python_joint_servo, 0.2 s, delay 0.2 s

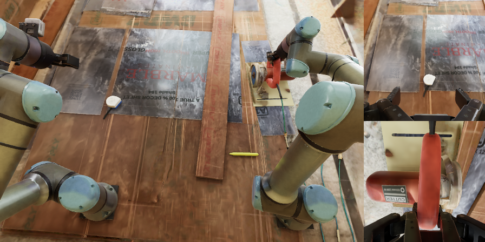R joints 80 -76 106 -143 -87 -14, 651 -369 174, 37 -1 -93, -7 100 -4, 30. L joints 71 -127 112 -103 -81 165, 373 456 424, 48 -1 -88, -2 -100 -1, 88. Camera -120 36 992, 46 3 -88, 4 -100 -1
right.servo_j([1.394, -1.318, 1.847, -2.489, -1.521, -0.236])
right.gripper.move(0.030)
left.servo_j([1.244, -2.209, 1.950, -1.791, -1.416, 2.885])
left.gripper.move(0.088)

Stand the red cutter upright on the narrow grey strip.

right.servo_j([1.395, -1.318, 1.841, -2.483, -1.521, -0.236])
right.gripper.move(0.062)
left.gripper.move(0.087)
